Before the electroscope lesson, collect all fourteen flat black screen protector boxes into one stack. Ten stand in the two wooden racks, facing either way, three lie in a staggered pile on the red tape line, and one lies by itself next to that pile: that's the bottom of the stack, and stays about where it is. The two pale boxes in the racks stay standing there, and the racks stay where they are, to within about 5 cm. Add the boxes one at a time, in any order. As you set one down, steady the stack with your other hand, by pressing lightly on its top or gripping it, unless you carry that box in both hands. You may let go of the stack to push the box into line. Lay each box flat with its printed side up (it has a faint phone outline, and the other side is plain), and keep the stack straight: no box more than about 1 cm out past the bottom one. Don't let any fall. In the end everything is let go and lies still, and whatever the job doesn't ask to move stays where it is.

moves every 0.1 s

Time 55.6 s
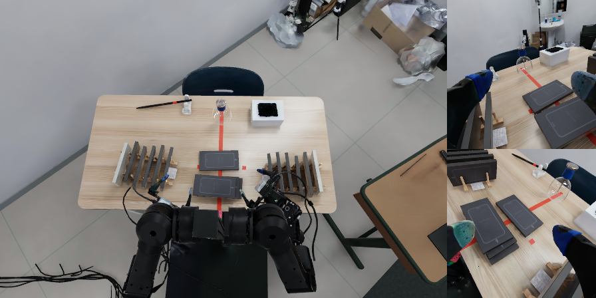C571 R522749305434536565566487574096e554713219 L457740303547491588588515454095e434711215

R497512503494500496460 L501509504495502506460
R495525505488501491460 L501516507491504511460
R493530506486500490460e512509517 L502518509490506513460
R493529507487501490460e517508521 L501517510490506514460
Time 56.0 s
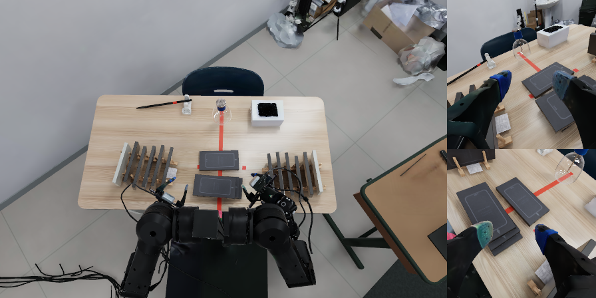C571 R520758307440553559566491575044e555717223 L457749305551511586583520448042e432712217

R495531506486500488460 L501517510490506514460
R494532505486500489464 L502517510490506513466
R495530507486500489480 L503518509490506513482
R494531507486501489500e507514532 L503517510491506513500
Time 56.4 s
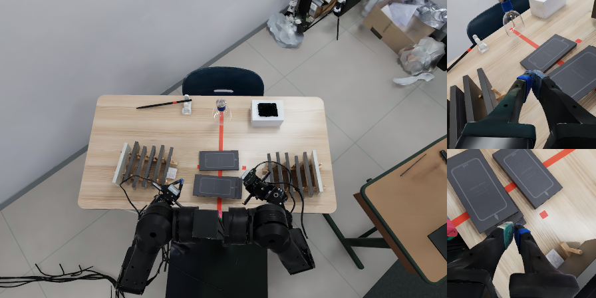C571 R518771309450573547565496576000e557722233 L457758308552535578575527439000e428714220

R492529508486501490500e505514534 L503517510491506513500
R495532504485499489500 L503517510490506513500
R498518504492501494500 L503516511490506513500
R496506502497501499500 L503515512491505513500e484510523
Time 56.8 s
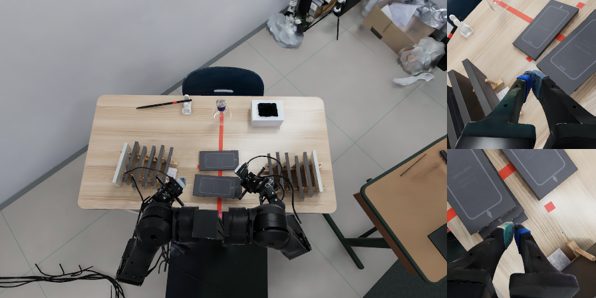C571 R517780311460584535565499576000e558727243 L457767311547557567565529429000e426718226

R498501499e505498504 L502516512491505513500e482509526
R497500499e507497504 L502517510490507513500
L501508509495504507500
L502506510496503506500
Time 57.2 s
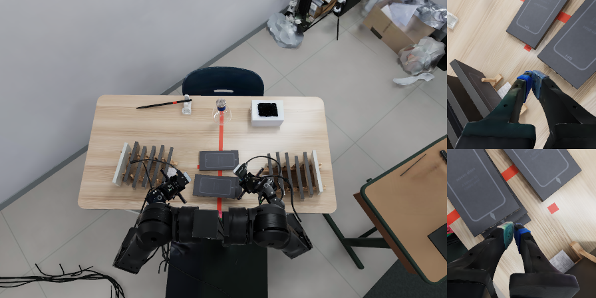C571 R516780311459584535565500576000e558727244 L457773313541572557556530422000e422722234

L503511507494503507500e489505522
L504510508494503506500e488504524
L501504506497503504500
L500502507498502504500
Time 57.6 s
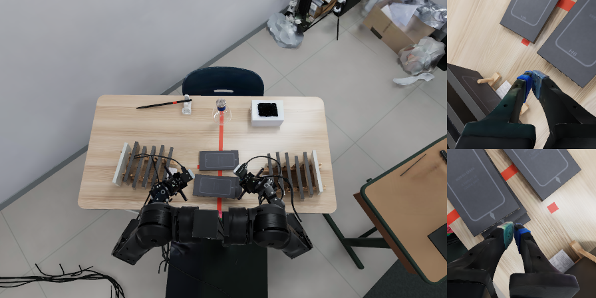C571 R516780311459584535565500576000e559727244 L458777315536579550551528419000e419724241

Re507496503 L501505504497503504500
Re507496503 L503505504497502503500e493500516
L503504504497502503500e492499517
L501505504497503505500
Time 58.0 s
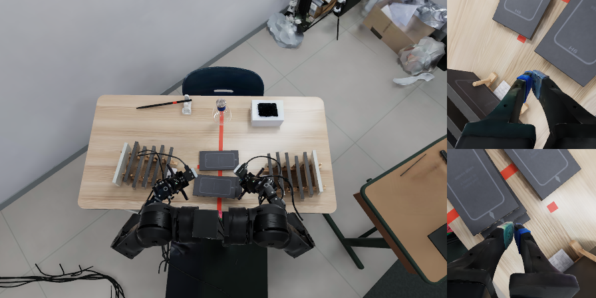C571 R516780311459585534565500576000e560726245 L458780316532583545547527416000e418724246

L499504506497502504500
L502502503
L503499502e497499505
L504499500e497498503
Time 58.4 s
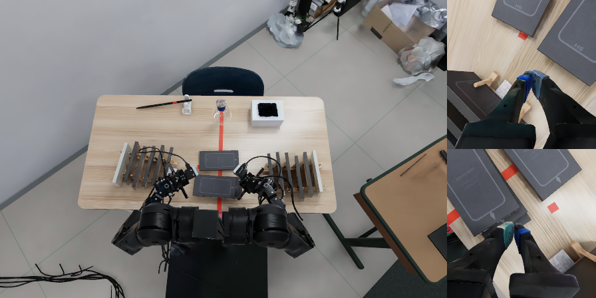C571 R516780311459584534565501576000e560726245 L458781317530585543546526415000e418725248

L502499500
L501498501
hold
hold
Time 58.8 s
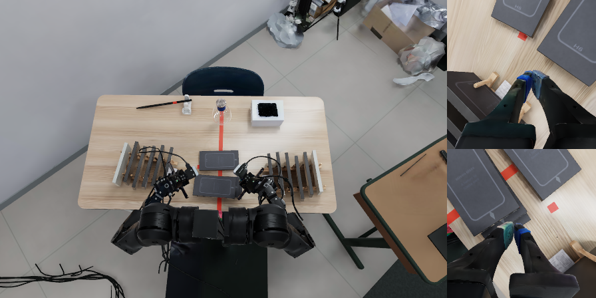C571 R516780311459585534565500576000e560726245 L458781317530585542546526415000e417725248

hold
R499512493 L502510493
R498523486 L503521486
R497532478 L504529478
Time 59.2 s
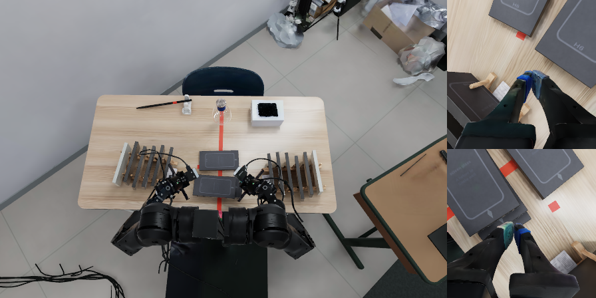C571 R517785309460584536565498576000e560726244 L458785315530584544545528415000e418725248

R494532477 L506530477499500500500
R494520485 L505519484
R496511493 L504511492
R496507500501501501500 L503507500
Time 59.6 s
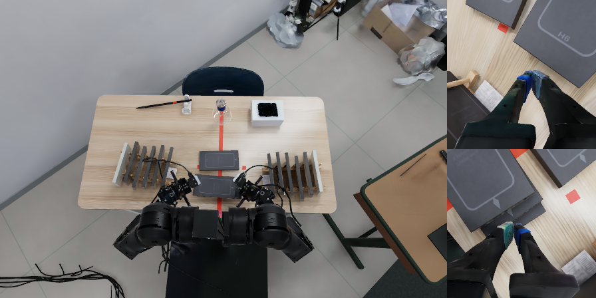C571 R516792305460585535565499576000e559726242 L459792310530585543545527415000e419725245

R495508500 L503508500
R494507499 L503506501
R491504500 L507504500
R487503500 L511503499
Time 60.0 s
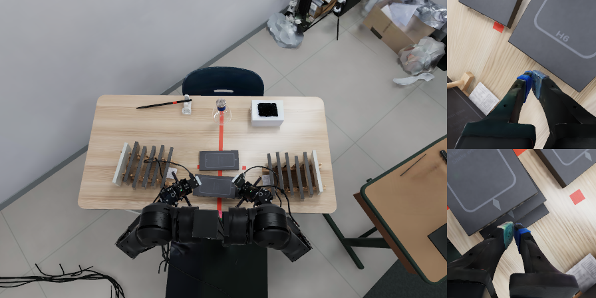C571 R515794305460584536565498576000e558727242 L460794310530585543545527415000e420726246

R484501501 L515500499
R484500500 L515499499
R485499499 L514498499
R487496498499500503500 L513495497500502497500
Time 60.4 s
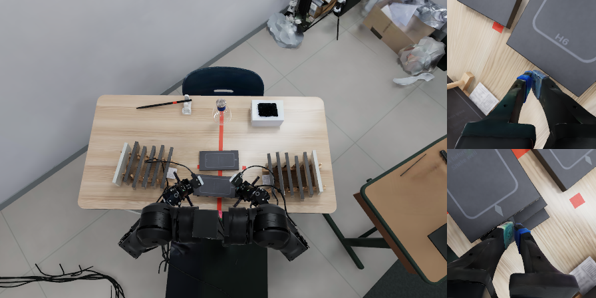C571 R514794306463585537566496575000e556728243 L461795311526586544546529416000e422727246

R489493497498500503500 L512493496499502496500
R490488497498500503500 L511487496499502496500
R488481498500499504500 L511482497500502496500
R488484499501499505500 L510487496500502496500
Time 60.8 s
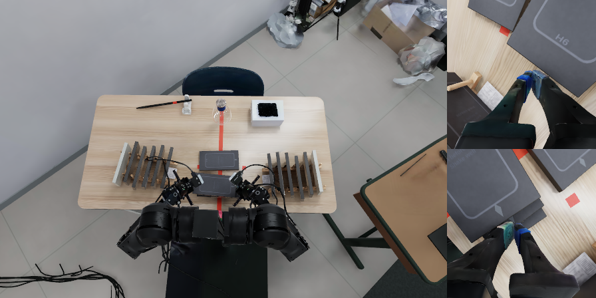C571 R514791306464586536566496575000e556728242 L461790311526586545545530416000e421727245

R489492497500499505500 L511494495499502496500
R489496497500499504500 L511498494498502496500
R490496498500499504500 L512498495499501496500
R490496498500499504500 L512498496499501495500
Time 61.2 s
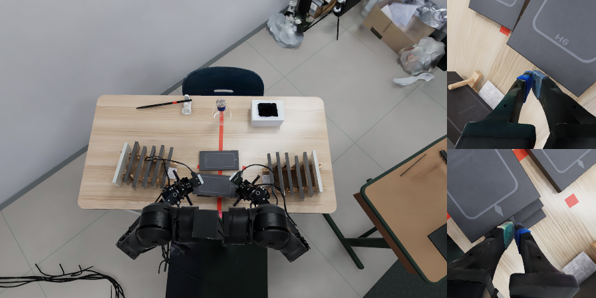C571 R514790306464586536567497575000e556727242 L461790311525586544545530416000e421727245

R489496498500499504500 L512498496499501495500
R490496498500499504500 L511498497499502496500
R490496498500499504500 L511498497499502496500
R490496504500498504500 L512498502500501496500
R490496511500498504500 L513498508500500495500
R492496522501497504500 L515498517499499495500
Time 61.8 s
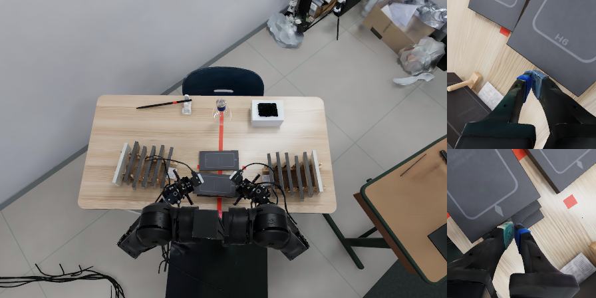C571 R514791308464587535566497575000e556728244 L461790312526586543546529416000e422728247

R493496531501496505500 L516498525499499496500
R492496537500496505500 L517496532501498496500
R493496539500496504500 L518496535501498496500
R491497528500496504500 L517496526501499496500
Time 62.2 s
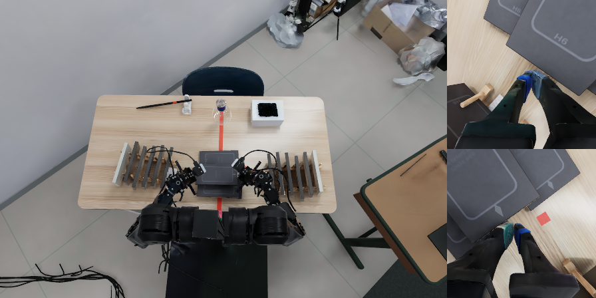C571 R516790322462586533563498578000e555731255 L463791323524587544549528418000e426732254

R491497526500496504500 L516495527501498496500
R490498529500495504500e498499533 L515496529501498496500
R489496528501496504500e500496531 L515495527501499496500
R492496528501496504500 L518495526501499496500
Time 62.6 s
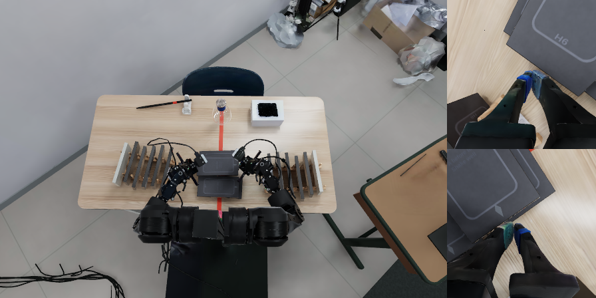C571 R517790332460586532560498580000e555730267 L464791333522587545552529420000e430734262

R494498529500496503500 L519496527501499495500e509502527
R493506525500497503500 L517503525501499496500e508501525
R487513518500497504500e491495527 L512510521502500497500
R487516505499497504500e495495519 L511512511502501497500
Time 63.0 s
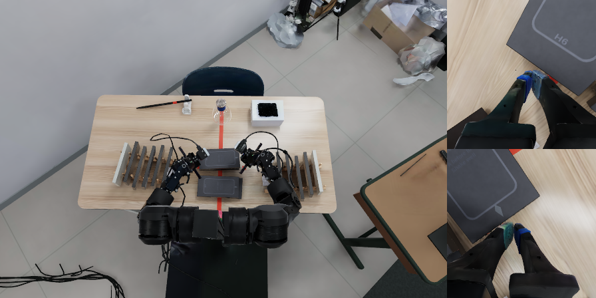C571 R519794341459586532558498581000e553728276 L466794340522586546555528421000e433734269

R488512500499498503500 L512509505501501497500
R488507500500499503500 L512505502501501497500
R487505500500498503500 L510503502
R493501500500498503500 L501501500
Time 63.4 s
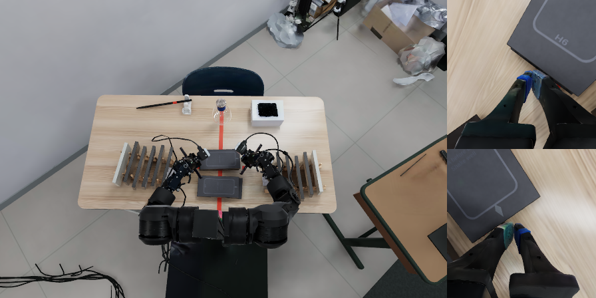C571 R520797341459586531558498581000e553727278 L467797341523586547555528421000e434735270

R501499499500498503500 L493501499
R505497500500498503500e510492505 L489499499
R510496501e513490505 L487497500
R514486499 L487485496
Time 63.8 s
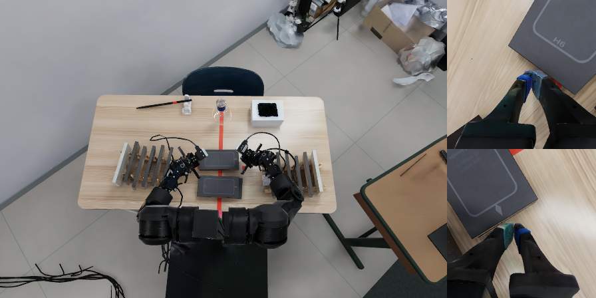C571 R520795341454583530556501583000e556725279 L465795341527584547554527420000e432734269

R513477495 L485474494499500502500
R505480483500502498500 L486479481
R501489473500504498500 L486490469500502502500
R500497473 L488500468498502502500e478489478
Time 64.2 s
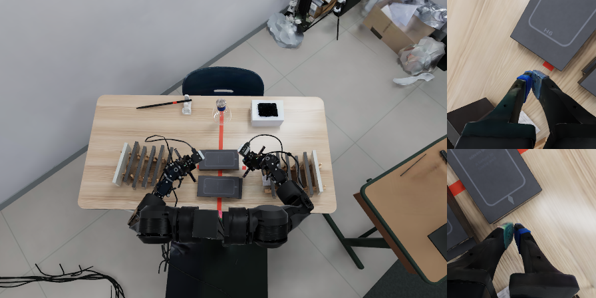C571 R520788334456584531558500581000e563723272 L463787334528584546552527419000e425732262

R500499472499502499500e515493482 L487502466498502503500e478487479
R500498470500503499500e516491480 L488500464500504503500
R500501466499502498500 L488502463499504503500
R497501464499502499500 L487503462498503503500
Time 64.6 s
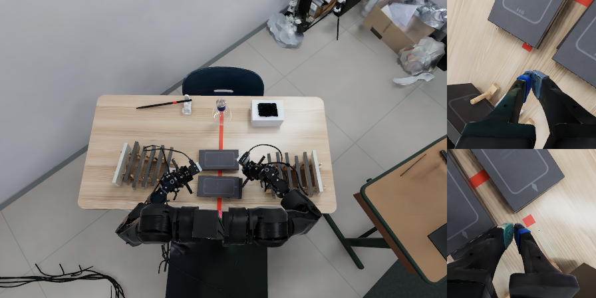C571 R519787324457584534561500579000e568721264 L461786321531584545548527417000e418727254

R498500467 L488500464500503503500
R499500470500502499500 L489501465499503503500
R500500481 L491503475498502503500
R501501483 L492503489
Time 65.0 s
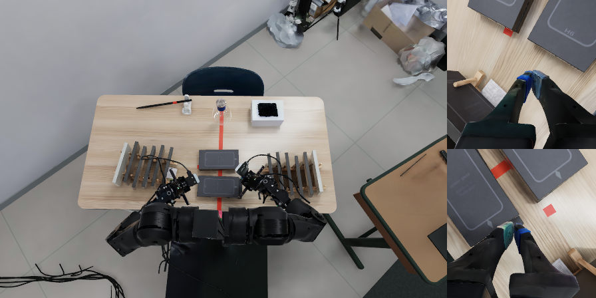C571 R518786314457583535563500577000e570719258 L459786311532585543545526415000e414721248

R502501485500502498500 L494501498
R502501483 L494500501
R501501486 L495500501
R502501489 L495501501
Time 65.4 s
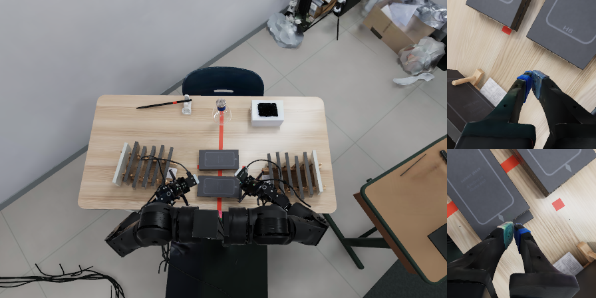C571 R517786309458583535564500576000e571717255 L459786310532585543545526415000e414721248

R502502491 L495501502
R503502491500501498500 L496501501
R503502491 L498500501
R502501491
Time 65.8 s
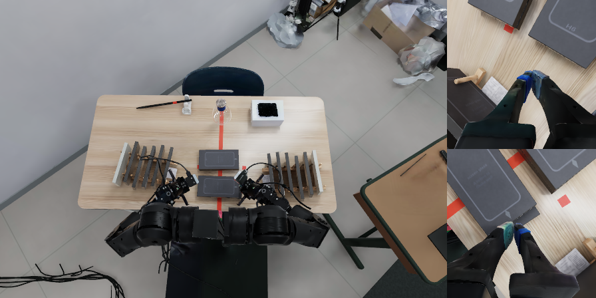C571 R516786306458584536565500576000e572717254 L458786311531585543545527415000e414721248

R503501494
R503502496
R504502498
R504502499
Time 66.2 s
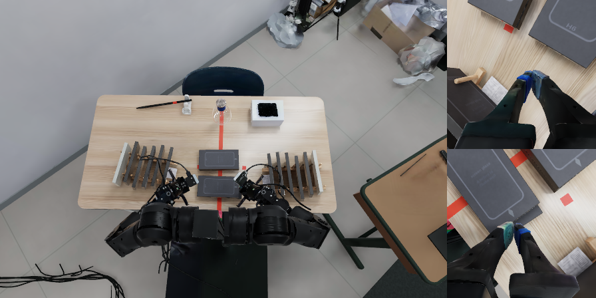C571 R516786305458584536565500576000e572716253 L458786311530585543545527415000e414721248

R504502499
R504502499
R504502500
R502501500
hold
R503509502 L507509497497503496500
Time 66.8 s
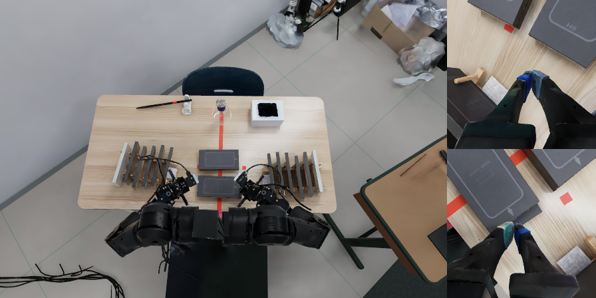C571 R517787305459584536565499576000e572716253 L458787310531585543544527414000e414721248

R504518503499499500500 L514518495494506493500
R505523503499498500500 L517522495493507492500
R500520505 L519519498493506491500
R498515504 L512514501496503495500
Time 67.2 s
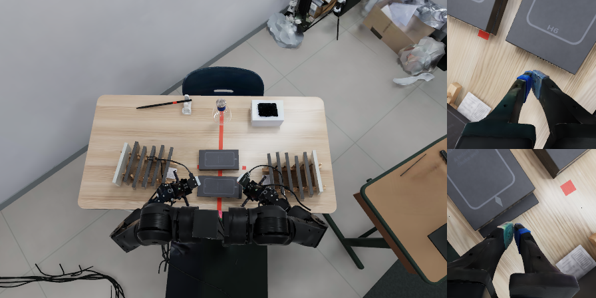C571 R521795305460585535564498577000e570718254 L463795308541585531539515409000e416724251

R495511502 L507510504
R492507502 L505507502
R492505501 L504506501
R488503501 L508503500
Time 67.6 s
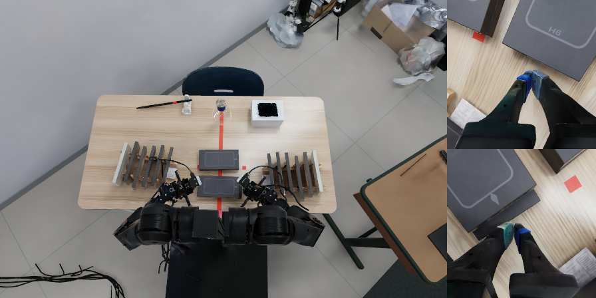C571 R521798306461585535564498577000e569720255 L464798309542585531539514409000e418726253

R485502502 L512502500e502502505
R481500502 L515500499e503503505
R479499501 L516498500501501499500
R484496499 L511495500
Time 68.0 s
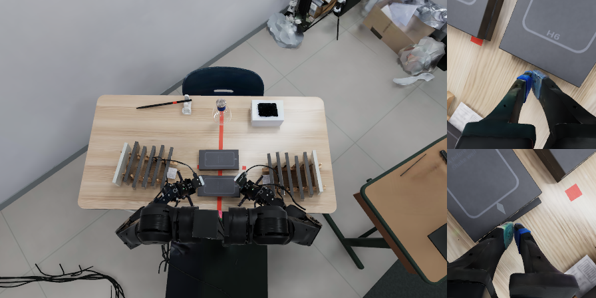C571 R518798307462585536565497576000e567722255 L465799309539586532539516409000e418727254

R487493498499499503500 L511492497499501497500
R489481497499499503500 L511478497499501496500
R489468498499499504500 L510466497499501496500
R486473500501499505500 L510475496500502495500
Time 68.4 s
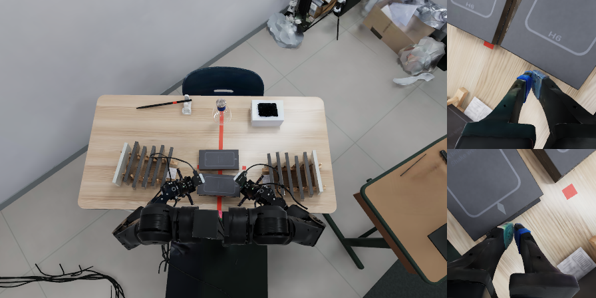C571 R518792306464587535565497576000e569720255 L466791310538586533540517410000e417725253

R487486501501498505500 L509490495499502496500
R488495498500498504500 L509498494498502496500
R489496498500498504500 L510497496499502496500
R489496499500498504500 L510497496499501496500
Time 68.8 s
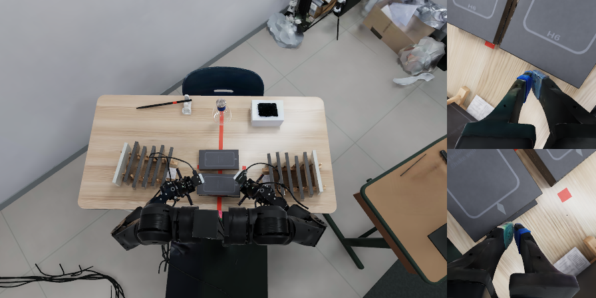C571 R518791307463586535565497576000e570719255 L466790309538587532539517409000e416725253

R489496499500499504500 L510497496499501496500
R489496499500499504500 L510497497499501496500
R490496499500499504500 L509497497500501496500
R489495505500498504500 L510497502500501496500
R489494511500498504500 L510495508500501496500
R489494522501498504500 L510496518499500496500
R489495531501498504500 L510496528500499496500
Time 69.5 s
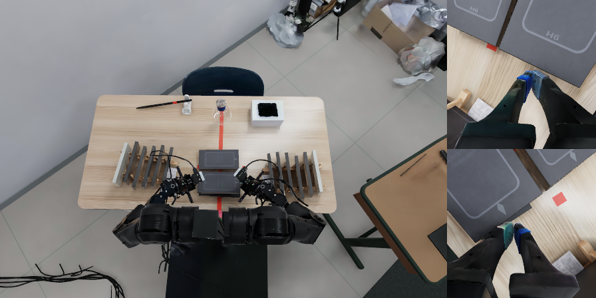C571 R518790311463587533563498577000e569720258 L466790313539587531539515409000e417726255

R488495538501498504500 L510495535501498497500
R489495540501498504500 L510495538501498497500
R489495529501498504500 L510494529502499496500e505503524
R489496529501498504500 L511494529502499496500e504501526
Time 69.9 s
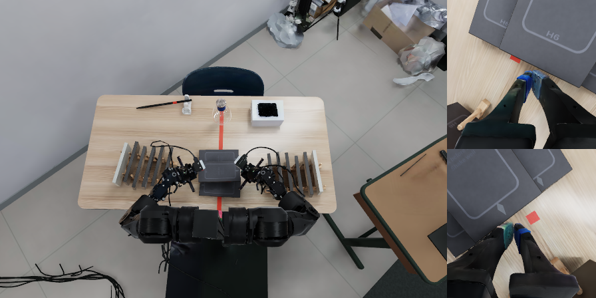C571 R519790324462586533562497578000e566723265 L467790324538587532542515410000e421729263

R488498532499497504500 L510496531500500497500
R487496526500498504500 L508495528
R488497524501498504500 L511494527502500497500
R488499525500497504500 L511496527501500497500
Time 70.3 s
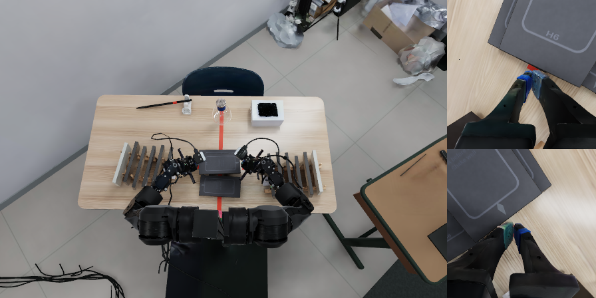C571 R519790334461586532561498580000e562724272 L467791333538587532543514411000e423729271

R488500525500498503500 L510497526501499497500e506497524
R488501520501498503500 L510498521502500497500e504495521
R486506507500498504500 L508503512502501497500
R485508501499498504500 L506505508
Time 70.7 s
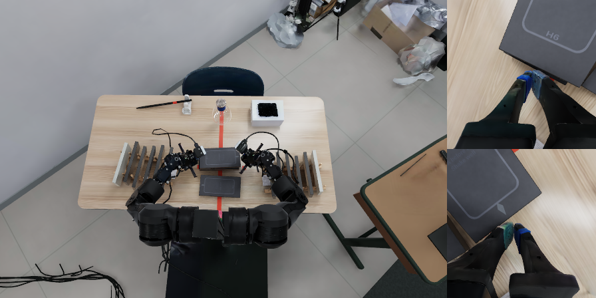C571 R520792341460586533560497580000e558725277 L467792340538586534544515412000e425728277

R487507499499498503500 L508506503
R487504500500498503500 L508504502
R495501501501498503500 L500501502
R503500501500499503500 L492500501500500499500e491492504
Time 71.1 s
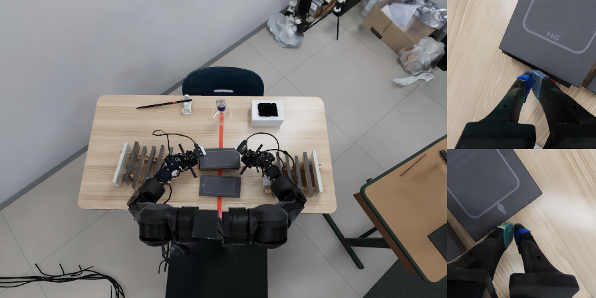C571 R520794341459585532560498580000e557725278 L467794340540585534544515412000e425728278

R507498500 L488497500e487490504
R512496501e510492503 L485495502500500500500
R513484499e518488497 L484483501
R516474495500502497500 L483475497500498503500
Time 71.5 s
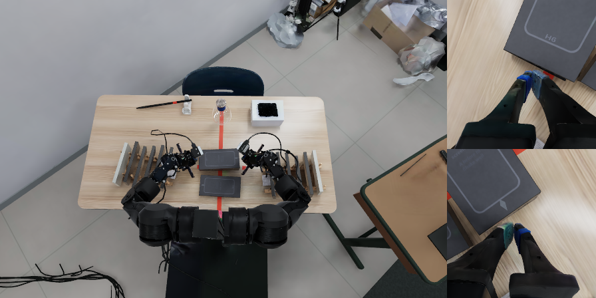C571 R520789339455584531558501581000e561722277 L466789339543584533544513411000e421725277

R511481481501504498500 L485481485501495503500
R507494469500505498500 L486495473500493504500
R506503462498504498500 L487504465498494504500
R504502464499505498500 L489506463498494503500
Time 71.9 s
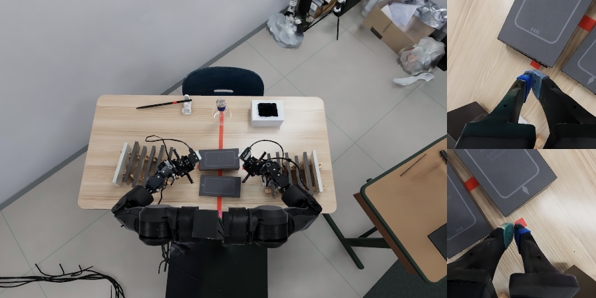C571 R521786328457584534562501578000e568719268 L464785330540583538550514415000e415722270

R506502465500506498500 L489505464499493503500
R504502465500505498500 L490507463498494504500
R506502478500503497500 L490507474498497504500
R505502483500503498500 L491505480498497503500
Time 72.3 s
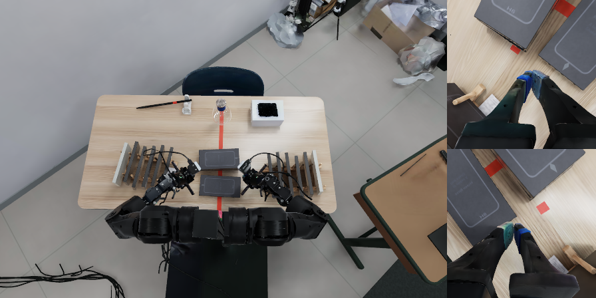C571 R520786316458584536566501575000e572717260 L464786319538584539555513418000e411720262

R506502485501503498500 L491503484500496503500
R507504482499503497500 L493503483500497503500
R507503486499503497500 L492504485499497503500
R507503489500502498500 L493504488499498503500
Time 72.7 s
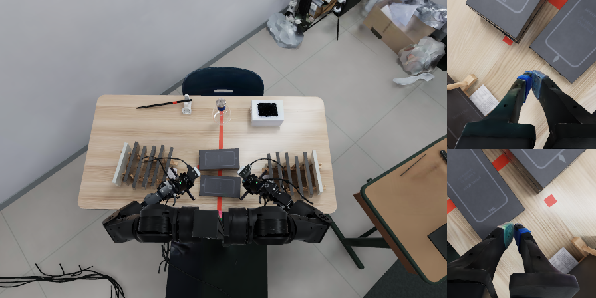C571 R520786311459583537568501573000e573715257 L463786313536584540559513420000e410719259

R507503491 L493503491500498503500
R507503492500502497500 L493502493500498503500
R506503492499502497500 L493502493
R506503492499502497500 L493503493500499503500
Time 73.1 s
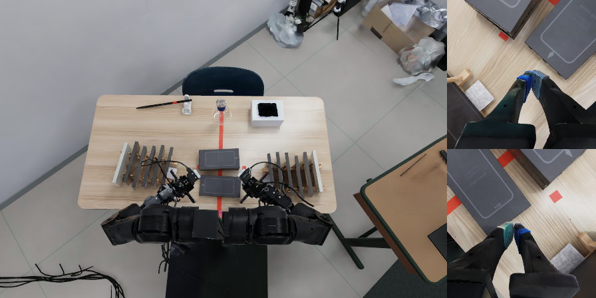C571 R520786308459583538569501572000e574714256 L463786311535584541560513421000e409718257

R507503492500502497500 L492503493501498503500
R507503495 L493503495
R507503498 L493503497
R508503501 L493502500
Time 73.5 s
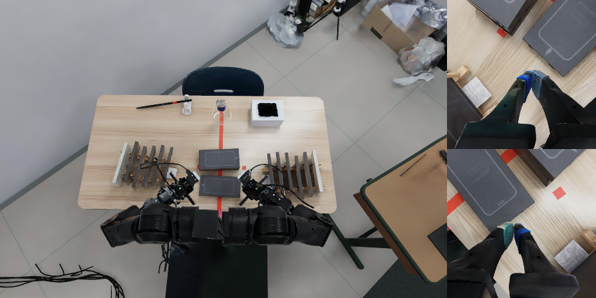C571 R519786306460583538569501572000e574714255 L463786309535584542561514422000e409718256

R508503501 L494502501
R508503501 L494502501
R506502500 L494502501
R503501500 L495502500
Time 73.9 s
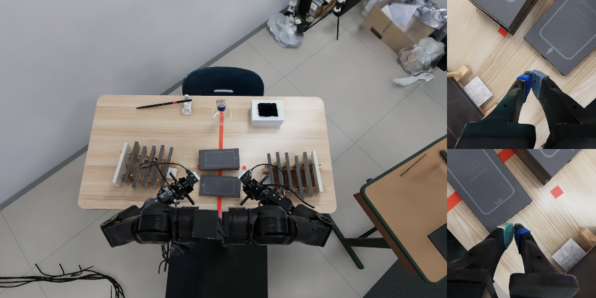C571 R520786306461583539570500572000e574714255 L462786309534584542561515422000e409717256

R502501500 L496501500
L498501500
hold
hold
